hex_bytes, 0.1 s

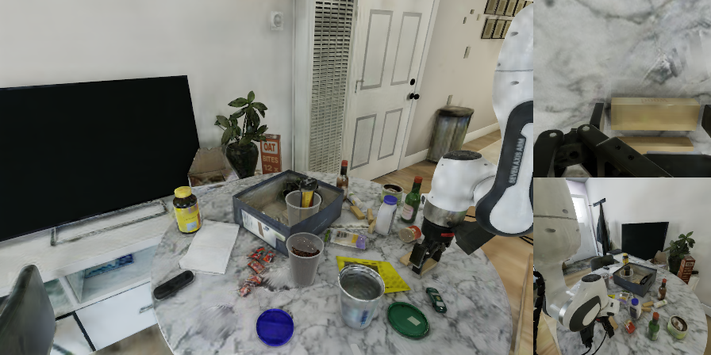R 443 570 551, 0 100 0, -86 0 -50, 89. Camera 579, -1 44 90, 100 3 0

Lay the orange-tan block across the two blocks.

80180278D800800800000
